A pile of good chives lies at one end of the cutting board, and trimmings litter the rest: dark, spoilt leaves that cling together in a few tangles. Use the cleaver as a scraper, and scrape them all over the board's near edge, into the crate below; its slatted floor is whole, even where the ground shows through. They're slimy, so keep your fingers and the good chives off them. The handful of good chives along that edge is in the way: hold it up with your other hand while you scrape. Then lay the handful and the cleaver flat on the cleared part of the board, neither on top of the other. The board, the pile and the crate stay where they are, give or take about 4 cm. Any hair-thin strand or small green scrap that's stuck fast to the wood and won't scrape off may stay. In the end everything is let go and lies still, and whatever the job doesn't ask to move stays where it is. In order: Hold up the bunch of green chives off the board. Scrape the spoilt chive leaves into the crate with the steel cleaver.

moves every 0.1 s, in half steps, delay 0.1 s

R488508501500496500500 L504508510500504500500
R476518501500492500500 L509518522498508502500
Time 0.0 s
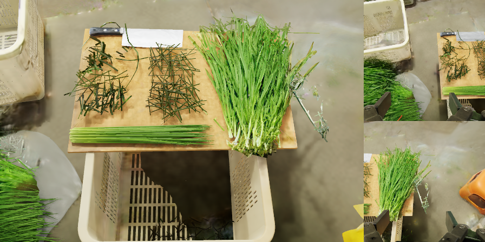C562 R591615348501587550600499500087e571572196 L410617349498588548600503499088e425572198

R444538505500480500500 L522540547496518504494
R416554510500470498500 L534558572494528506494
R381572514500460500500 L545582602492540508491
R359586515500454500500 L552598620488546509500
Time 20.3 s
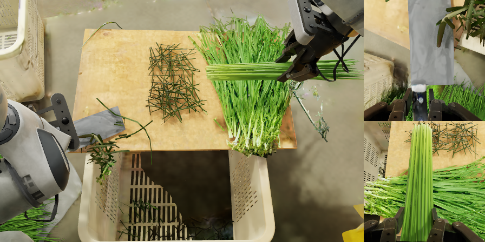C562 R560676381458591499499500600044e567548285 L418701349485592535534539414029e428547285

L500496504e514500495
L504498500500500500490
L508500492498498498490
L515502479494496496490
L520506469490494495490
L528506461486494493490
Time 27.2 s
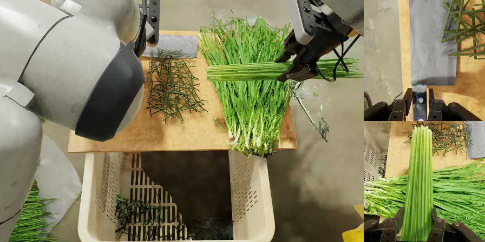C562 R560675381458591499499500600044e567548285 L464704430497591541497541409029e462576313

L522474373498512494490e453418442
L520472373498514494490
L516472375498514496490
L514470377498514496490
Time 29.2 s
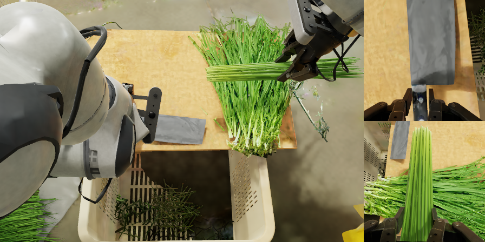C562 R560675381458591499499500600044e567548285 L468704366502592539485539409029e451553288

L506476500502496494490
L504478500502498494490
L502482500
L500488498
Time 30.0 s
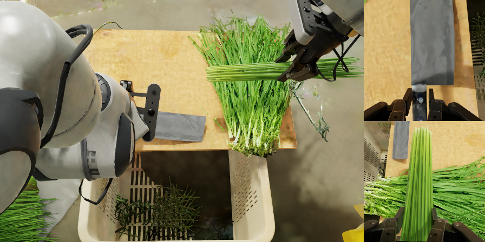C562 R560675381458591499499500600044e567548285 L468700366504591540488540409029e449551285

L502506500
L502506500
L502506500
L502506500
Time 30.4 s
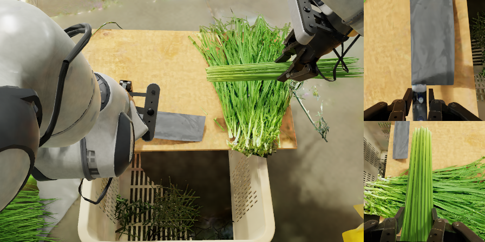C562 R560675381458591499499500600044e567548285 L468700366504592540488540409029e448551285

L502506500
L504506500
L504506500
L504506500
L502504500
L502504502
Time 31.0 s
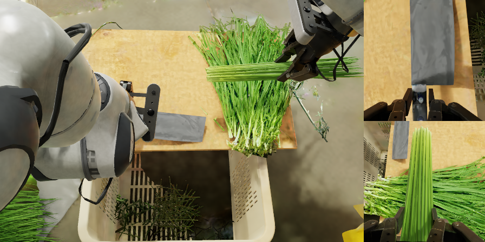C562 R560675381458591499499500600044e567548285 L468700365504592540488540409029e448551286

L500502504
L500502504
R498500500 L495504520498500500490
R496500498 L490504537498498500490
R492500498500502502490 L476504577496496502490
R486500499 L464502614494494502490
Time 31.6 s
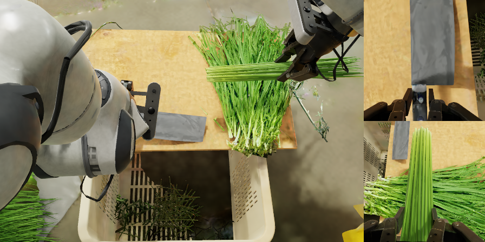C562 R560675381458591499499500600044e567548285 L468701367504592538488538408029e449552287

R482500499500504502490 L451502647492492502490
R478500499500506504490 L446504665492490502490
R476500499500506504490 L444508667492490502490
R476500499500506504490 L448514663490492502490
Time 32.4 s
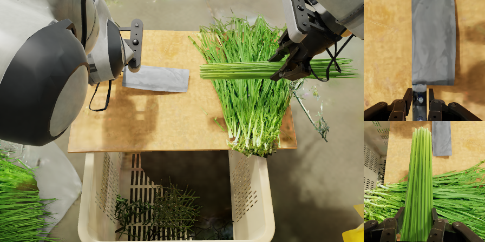C562 R555675381456590500501501600044e566548285 L457703406505597524496525403029e451563305

R395512483502508504490 L471534608476496495490e482574589
R365514477502506504490 L476538587474496493490e476574585
R342512472502506504490 L483538561478496493490
R334510470502506506490 L486534543482494493490
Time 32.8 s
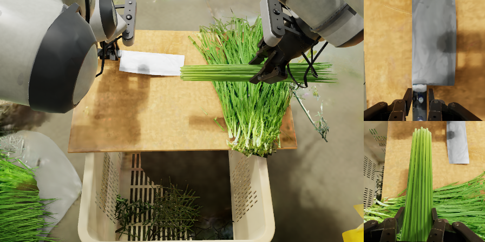C562 R541677380455589500503501600044e564548284 L454708419509599511497512401029e450572316

R336510470502506506490 L491528526488494495490
R342512472502506504490 L495520516492496496490
R353522475502508502490 L495512514496496498490
R359536481502508500490e440518507 L495504512
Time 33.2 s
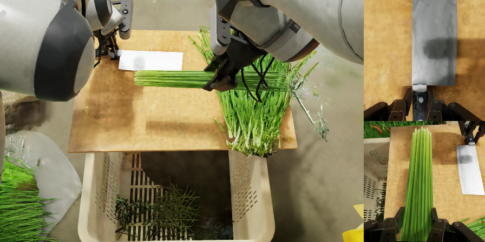C562 R513678376452587501504501600044e558548283 L453712422513599504498504400029e447577322

R367560493504508498490e415532520 L495502510
R372578502504506498490 L494502508
R383598514502506498490 L494502508
R391610523502506496490 L494502508
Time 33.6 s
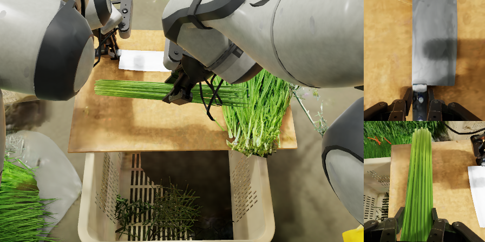C562 R490684370449586502507502600044e548552283 L453712423513599504498504400029e447578323

R415618528504504496490 L494502508
R435618531506502496490 L496502506
R467606530506500498490 L496502504
R489590529506500498490 L496502502
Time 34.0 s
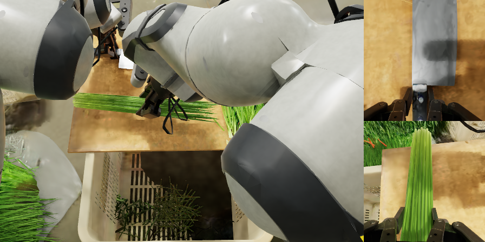C562 R475700370450587502510503599044e532562288 L453712423513599504499504400029e446578323

R505562526506500500490 L498502502
R509540524506500500490e496524534
R507520520506498502490e507510528
R507510516506500502490
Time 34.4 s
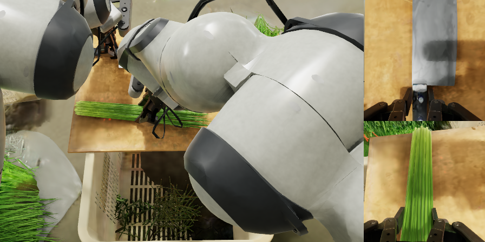C562 R474711371451587503510503599044e525569292 L453712423513599504500504400029e446578323

R507506514
R509504512
R508504510
R508504510
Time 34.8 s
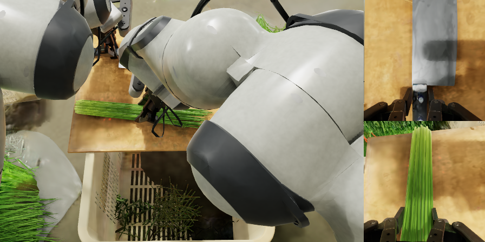C562 R473712372451587503510502599044e526570294 L453712424513599504500504400029e446578323

R508504510
R508504508
R508504508
R508502508
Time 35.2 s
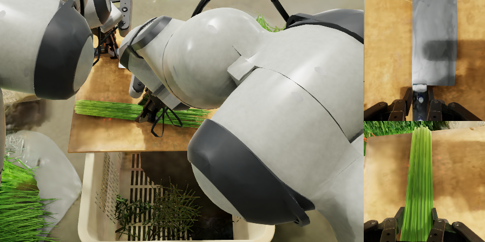C562 R473712372450587504510502599044e526570294 L453712424513599504500504400029e446578323

R508502508
R508502508504500500524 L498502500500500500526
R508502508504500500524 L498502500500500500526
R508502508502500500524 L498502500500500500526
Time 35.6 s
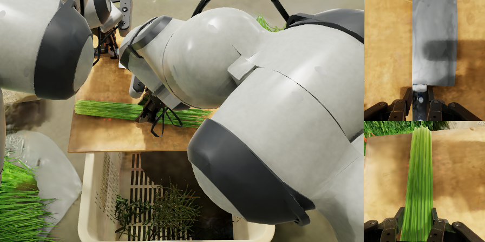C562 R473712373450587504510501600047e526570294 L453712424513599504500504400032e446579323

R508502506502500498518 L498502498500500500519
R506504502500498498505 L502500496500500500507
R504504496 L504496494
R502504494 L504496494
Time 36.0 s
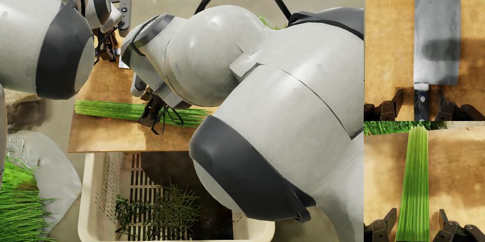C562 R474712374450587505510500599068e526570295 L452713424512599504500504400055e446579324

R502502494 L504496494
R504502496 L504496494
R504502498 L504496494
R504502498 L504496494
R504502498 L502496494
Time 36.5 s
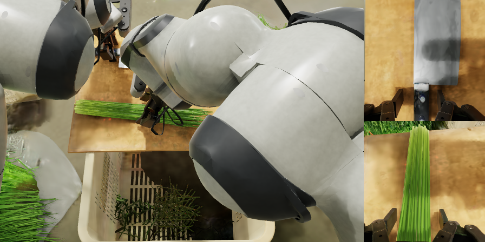C562 R474712374450587505509500600068e526570295 L452713424512599504500504400055e446579324

R508492498 L500488494
R514482497 L498480494
R528460497 L496460494
R542436496 L492444490
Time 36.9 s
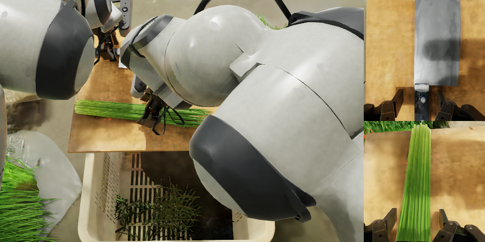C562 R475712374451587504508499600068e527569295 L453712425513599505500505400055e446579323

R566412491498506502500 L483428487
R583396484496506504500 L475418481
R605386479496506506500 L461410480
R615386470494506508500 L451406480
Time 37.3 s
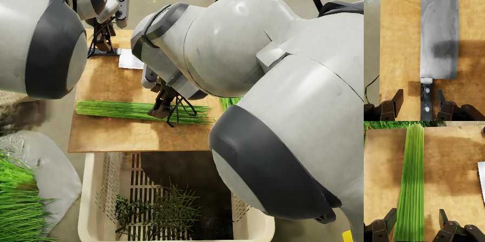C562 R484704377454588506508497600068e533564293 L451703426513599506500506400055e445574320

R616388464492504508500 L443404481
R616392462490504508500 L439404481
R608396463491504510500 L439408481
R602400465491504510500 L441412483
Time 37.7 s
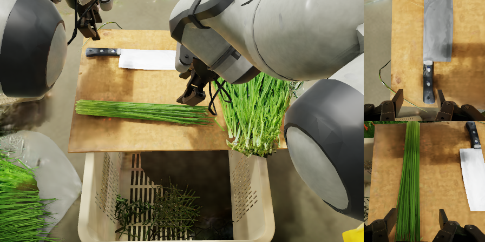C562 R503690378455589507508496600068e547554288 L443689426512599506501506400055e441568315

R578418464493504510500 L453430482
R554434465493504510500 L463446484
R524458465493502510500 L477470485496504498500e475484487
R504476468492502508500 L487486487496504498500e482492495
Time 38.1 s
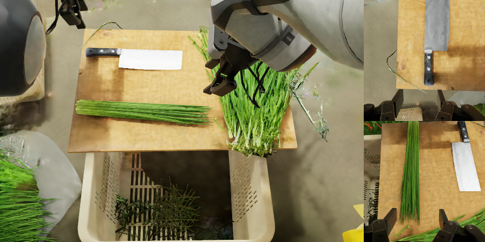C562 R517679378453588507509496600068e561548283 L436679425512599506502506400055e438563312

R495488472492502506500 L495496488496504498500
R493492476492502504500 L497498488
R493492478492502504500 L499496488
R493490480492504506500 L498494490
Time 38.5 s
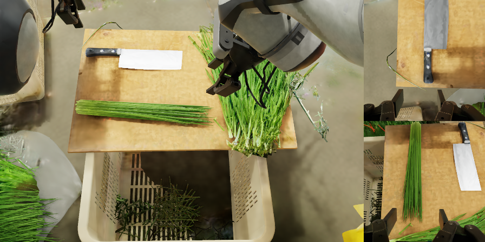C562 R518678376453588506508497600068e564547281 L435678425512599506501506400055e437563311

R493490484494502506500 L498494492
R495490488 L498494494
R498490492 L498494496
R498492496 L500498498
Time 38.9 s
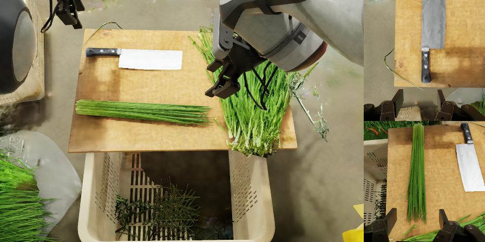C562 R517678374451587504509500600068e565547281 L435678424513599504501504400055e436562311

R498496498
hold
hold
hold
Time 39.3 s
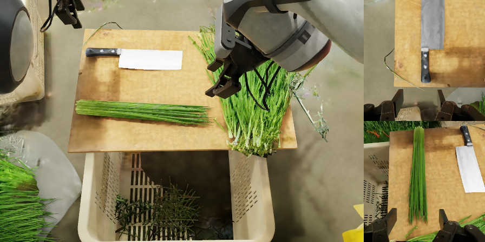C562 R517676374450586504509501600068e566546280 L435677423513599504500504400055e436562311

hold
R500504502
R502504504
R502504504
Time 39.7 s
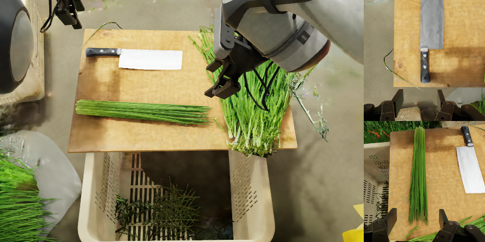C562 R517677373450586504509501600068e566546280 L435677423513599504500504400055e436562311

R502504504
R502504502
R500504502
R500504502
R500504502
R500504502
R502504502
R502504502
R502504502
R502504504
R502504504
R500502504
hold
R500500504
R500498504
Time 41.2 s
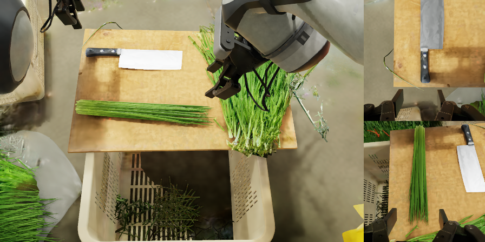C562 R517677373450587504509501600068e566546280 L435677423513599504500504400055e436562311

R498498504
R498498504
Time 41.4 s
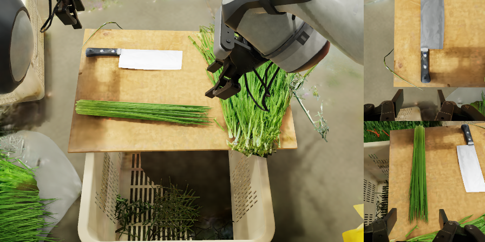C562 R517677373450587504509501600068e566546280 L435677423513599504500504400055e436562311

done
